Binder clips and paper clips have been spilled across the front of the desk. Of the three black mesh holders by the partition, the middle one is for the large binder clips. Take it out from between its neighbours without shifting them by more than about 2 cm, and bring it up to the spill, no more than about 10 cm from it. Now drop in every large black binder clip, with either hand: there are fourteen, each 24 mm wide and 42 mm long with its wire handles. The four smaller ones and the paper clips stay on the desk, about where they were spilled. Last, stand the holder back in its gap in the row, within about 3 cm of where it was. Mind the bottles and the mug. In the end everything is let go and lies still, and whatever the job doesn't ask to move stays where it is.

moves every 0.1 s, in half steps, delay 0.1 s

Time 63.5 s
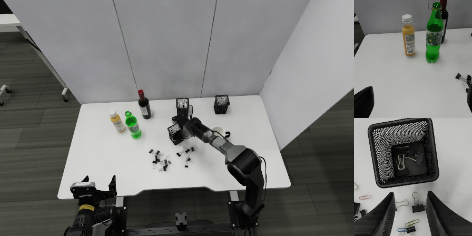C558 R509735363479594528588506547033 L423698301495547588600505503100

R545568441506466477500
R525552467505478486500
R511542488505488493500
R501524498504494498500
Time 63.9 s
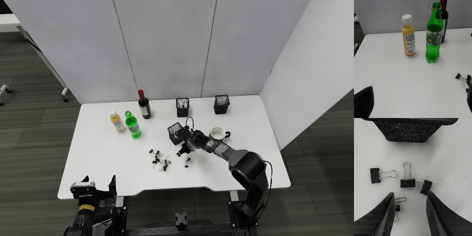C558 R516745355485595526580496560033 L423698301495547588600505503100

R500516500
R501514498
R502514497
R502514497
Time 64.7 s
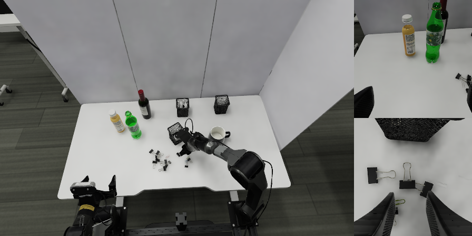C558 R516747355485595527578494562033 L423698301495547588600505503100

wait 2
R495520507
R492538512
R493548510
R497544508
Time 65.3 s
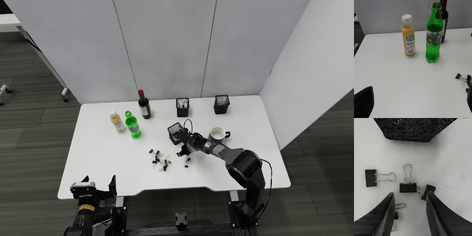C558 R515751355486595527578494562033 L423698301495547588600505503100

R499536504
R499532504
R501526503
R502522504
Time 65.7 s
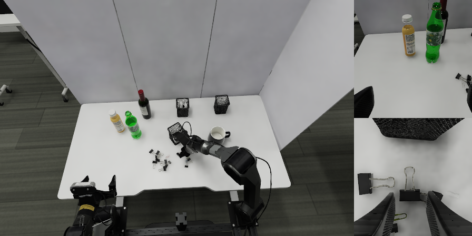C558 R515758356485595527578494562033 L423698301495547588600505503100

R502518504
R502516504
R501510503
R502506501
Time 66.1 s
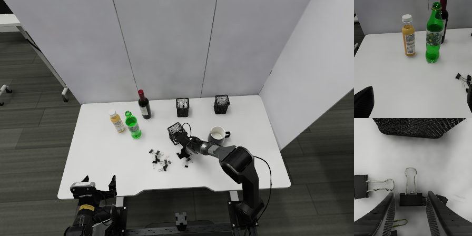C558 R515761356485595527578494562033 L423698301495547588600505503100

R502502501500502500483
R503500502500502500483
R503500502500502500490
R503500502500500500493
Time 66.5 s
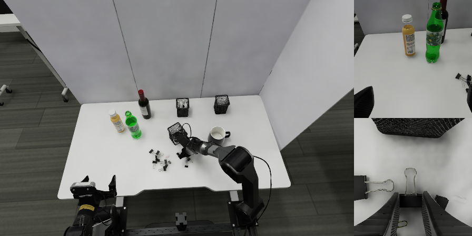C558 R515761356485595527578494562023 L423698301495547588600505503100

R502500501500500500493
R502500501500500500493
R502488501
R500474500
R500448500
R500422500
R498414503
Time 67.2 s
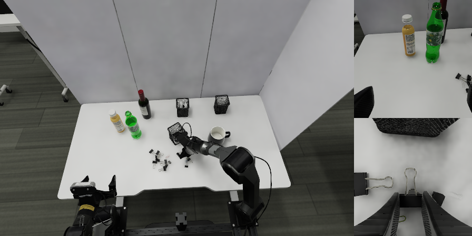C558 R516756356486595527578494562023 L423698301495547588600505503100

R496418502
R497446501
R498468499
R497482498
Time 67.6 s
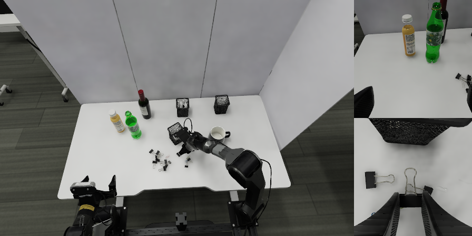C558 R515748356486595527578494562023 L423698301495547588600505503100

R496484499
R494484501
R496484502
R496488502
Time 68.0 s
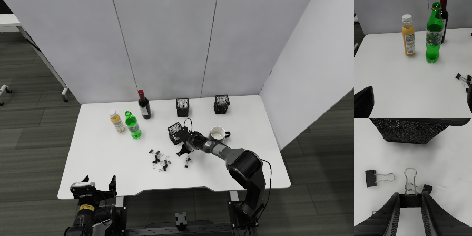C558 R515747356486595527578494562023 L423698301495547588600505503100

R497492501
hold
hold
hold
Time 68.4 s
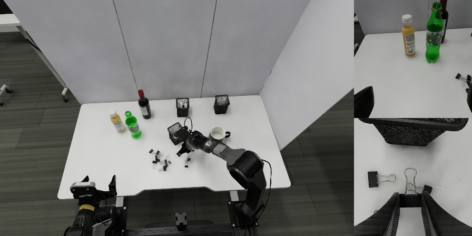C558 R515746356486595527578494562023 L423698301495547588600505503100

hold
R494476508506482499484
R489452516509466497490
R475422533516442494490
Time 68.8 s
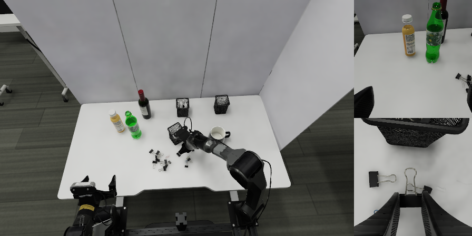C558 R514744357484595528575493566023 L423698301495547588600505503100

R468408546522430493490
R464430556520436492490
R463458557515450493490
R458498568509462494504
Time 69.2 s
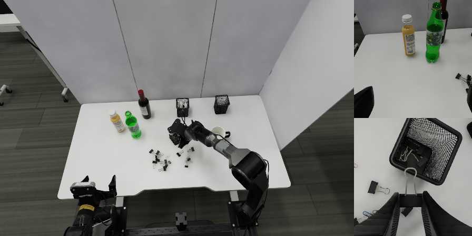C558 R507729367475591532545482588023 L423698301495547588600505503100

R452528576507466493500
R466538557503478495490
R483536532501488496490
R497524512498498499514
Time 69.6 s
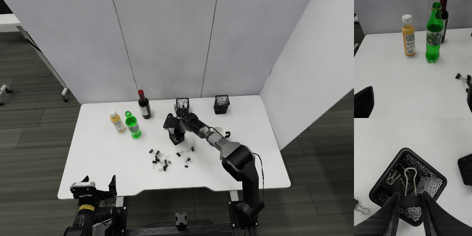C558 R500733377473591530530478593023 L423698301495547588600505503100

R500516507500500500511
R500508507500502500507
R500506507
R505496503
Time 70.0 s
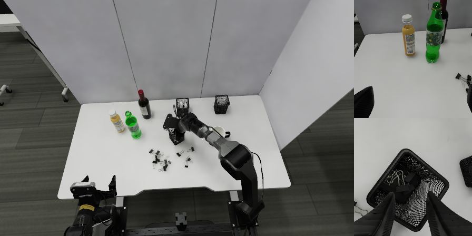C558 R500733377473591530530478593033 L423698301495547588600505503100

R513488499498498499500
R540488481495488497500
R564488466491476496500
R582508452485462494500
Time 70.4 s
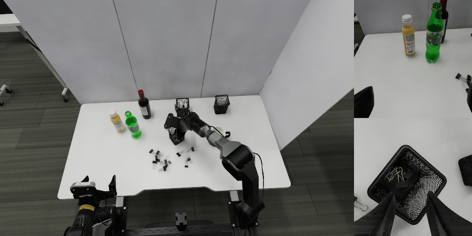C558 R504730375472592527525480595033 L423698301495547588600505503100

R588528442480452491500
R582558440474440489500
R576576443471430490500
R560576449472432495500
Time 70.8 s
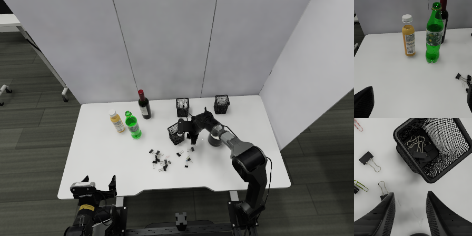C558 R517735368470595508494490599033 L423698301495547588600505503100

R549576454474440499500
R528568466481462499500
R516560477488482499500
R507542486491496499500
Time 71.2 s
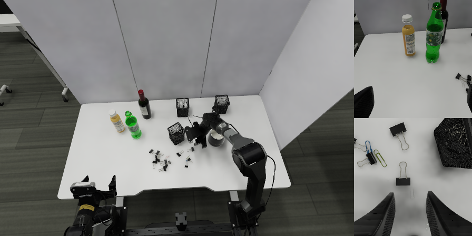C558 R521744363471595491468499595033 L423698301495547588600505503100

R505528493
R504520498
R504516498
R504514498
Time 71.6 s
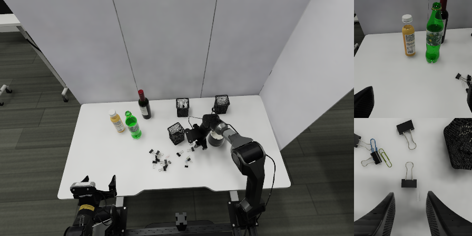C558 R521746362471595489468501595033 L423698301495547588600505503100

R504514498
R504514498
R502510497
R502506497
hold
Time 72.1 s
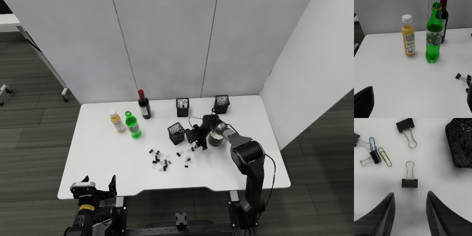C558 R522748362471595488469502595033 L423698301495547588600505503100

hold
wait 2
R492520497
R486540495500502500500
R488548497
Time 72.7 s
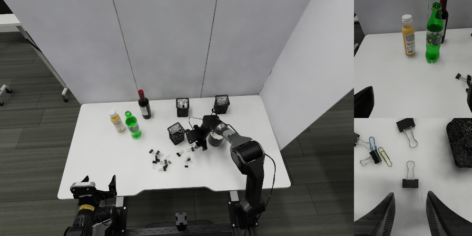C558 R522750362471595488470502595033 L423698301495547588600505503100

R489548498
R491538499
R493534500
R494528498
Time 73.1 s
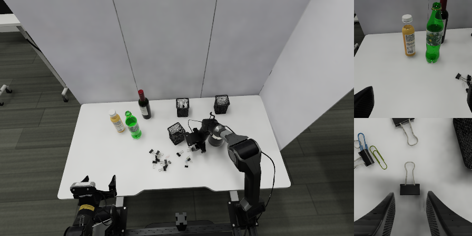C558 R521758362471595488471503596033 L423698301495547588600505503100

R494524498
R495518497
R495514497
R495510497
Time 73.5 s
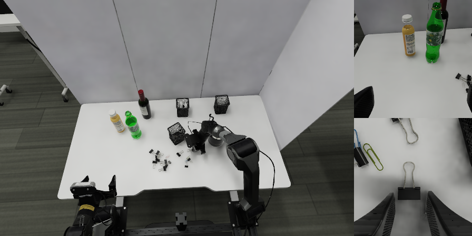C558 R521761362471595489471502596033 L423698301495547588600505503100

R495508497
R495504497500498500483
R495502497500498500483
R495500497500498500490
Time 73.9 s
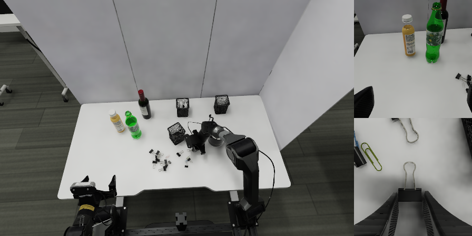C558 R521762362471595489471502596023 L423698301495547588600505503100

R495500497500498500493
R495500497500498500493
R497500498500500500493
R498488499
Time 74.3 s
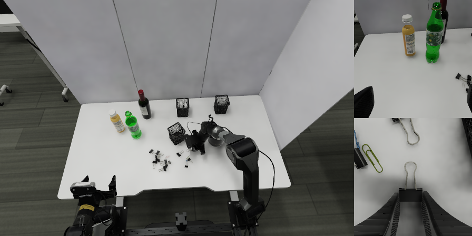C558 R521762362471595489470502595023 L423698301495547588600505503100

R500476500
R500448500
R500422500
R501414503
R502418504
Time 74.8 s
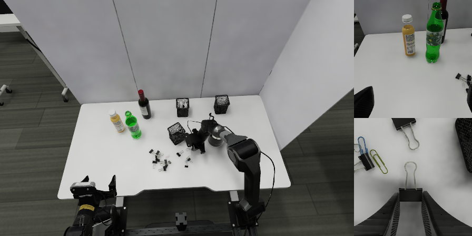C558 R520754361470595488470502596023 L423698301495547588600505503100

R503444502
R503466502
R503482502
R502486504
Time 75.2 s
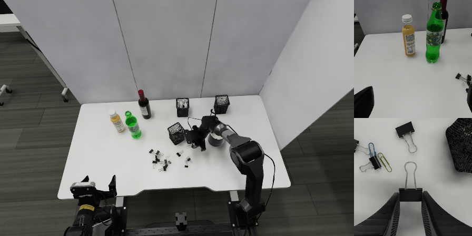C558 R520749361470595488470503595023 L423698301495547588600505503100

R502486504
R502486504
R501488503
R501492503
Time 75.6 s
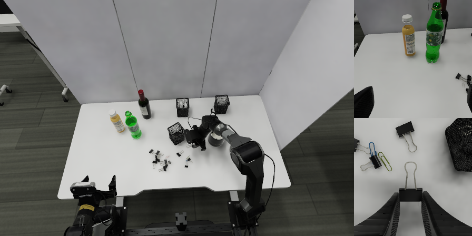C558 R521748362471595489470502595023 L423698301495547588600505503100

R500496500
hold
hold
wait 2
R489474512516492499484
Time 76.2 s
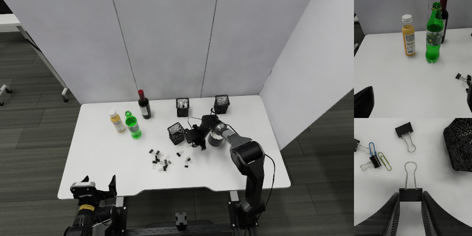C558 R521747362471595489470502595023 L423698301495547588600505503100

R479446524531486494490
R456414547551480493490
R440396566563476493490
R435422570557480495490
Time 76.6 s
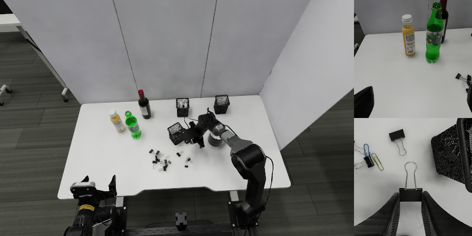C558 R514735367475597506460484590023 L423698301495547588600505503100

R439452565544486499490
R435490567534490499504
R425516570529490500500
R444528554520494499490
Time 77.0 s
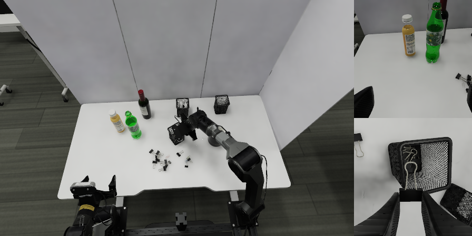C558 R503729377474593525452465581023 L423698301495547588600505503100

R465526534510498500490
R485518519504500501514
R492510512503500502511
R494504508503500502507
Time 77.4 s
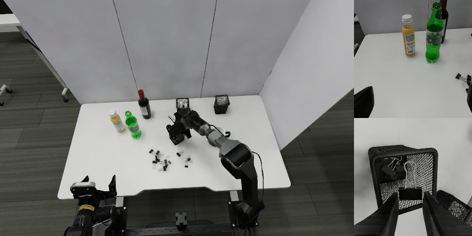C558 R500732380475593528450463579030 L423698301495547588600505503100

R496502509
R497492505
R496480502
R495476465500496490500
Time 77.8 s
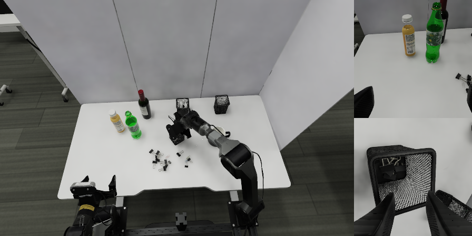C558 R499731380475593528451463579033 L423698301495547588600505503100

R493474429496492481500
R495492409494488469506
R500514405492486463506
R508558411489484449500
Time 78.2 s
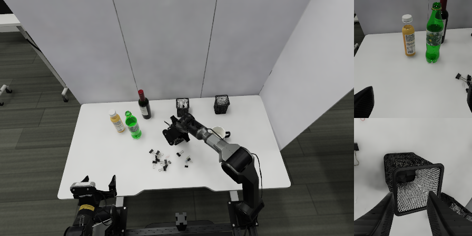C558 R497728368485596525441471575038 L423698301495547588600505503100

R510588415487480438500
R513596431489480439500
R515590447490482444500
R511566474497490466500
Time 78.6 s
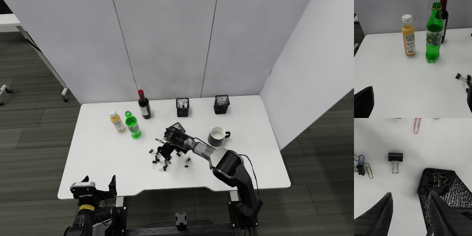C558 R497739356510598520428494569038 L423698301495547588600505503100

R507552493500496483500
R506534502
R504524501
R503518502
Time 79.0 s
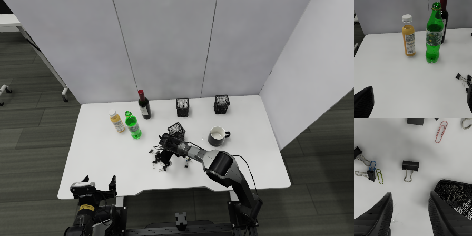C558 R498745353520596519426502567038 L423698301495547588600505503100

R503516502
R503516502
R503514502
R502512501
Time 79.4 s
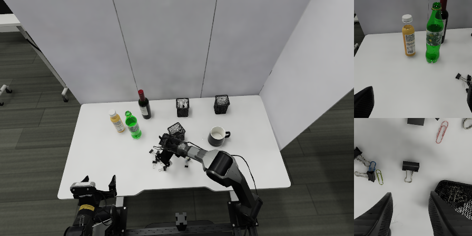C558 R498746353520596519426502567038 L423698301495547588600505503100

R502508501
R502504501
hold
hold
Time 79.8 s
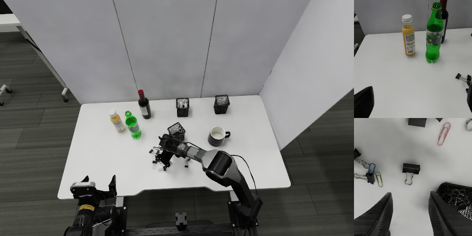C558 R499747353521596519425503567038 L423698301495547588600505503100

hold
R499524502
R499548504
R499560504
R501560503
